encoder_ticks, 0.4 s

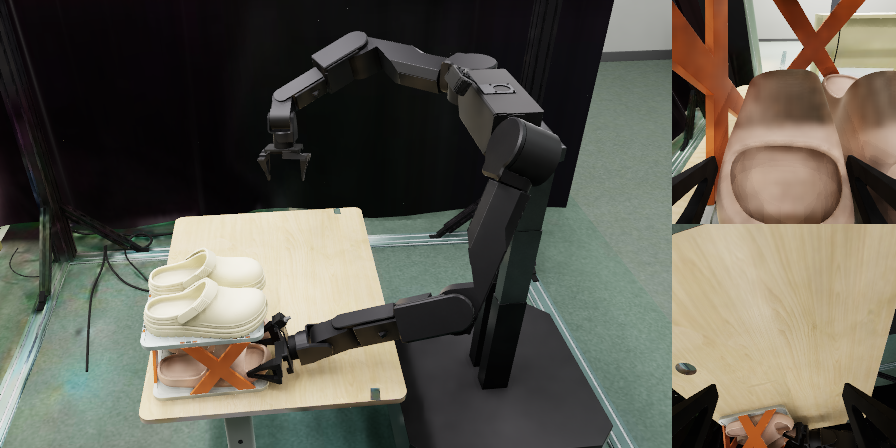R joints -88 43 112 -65 104 -52 -47, 499 -272 203, -1 22 -98, -97 23 7, 99. L joints 25 -21 -32 53 36 12 10, 605 292 51, 98 3 -19, 3 -100 -1, 99. Camera 513 1324 1122, -8 -82 -56, -99 10 0
1046,2539,3321,1303,3230,1457,1511,99,2337,1808,1685,2653,2462,2181,2157,99

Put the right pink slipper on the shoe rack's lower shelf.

1046,2539,3321,1303,3230,1457,1511,100,2318,1798,1688,2685,2464,2194,2146,100
